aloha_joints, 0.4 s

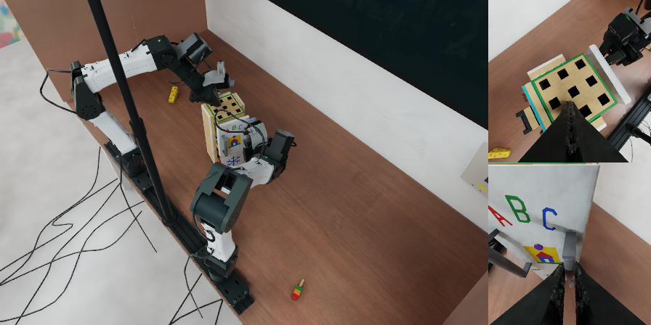R joints 18 89 49 1 -53 -32, 321 -5 181, 21 90 -39, 97 -23 -1, 11. L joints -16 77 82 -64 16 23, 294 116 286, 41 -40 -82, -70 -71 0, 0. Camera -168 -549 1070, 38 44 -81, 76 -65 0
[-0.282, 1.342, 1.439, -1.126, 0.271, 0.408, 0.00, 0.307, 1.559, 0.855, 0.016, -0.924, -0.567, 0.12]

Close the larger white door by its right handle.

[-0.282, 1.373, 1.398, -1.156, 0.237, 0.406, 0.00, 0.312, 1.569, 0.887, 0.018, -0.916, -0.569, 0.27]
